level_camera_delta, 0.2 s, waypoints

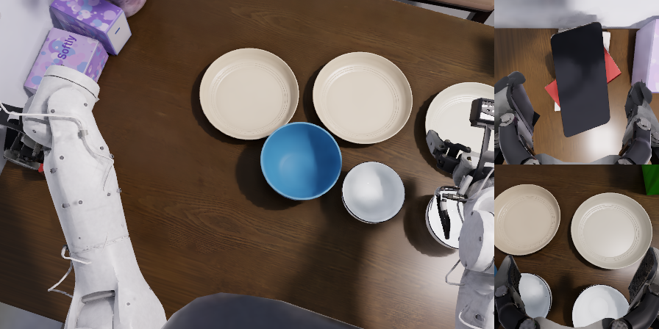R 357 832 290, 11 58 81, 99 2 -15, 120. L -383 911 324, -52 84 15, 28 0 96, 97. Camera 1027, 0 96 28, 100 0 0

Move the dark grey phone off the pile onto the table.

L501502503499490496499
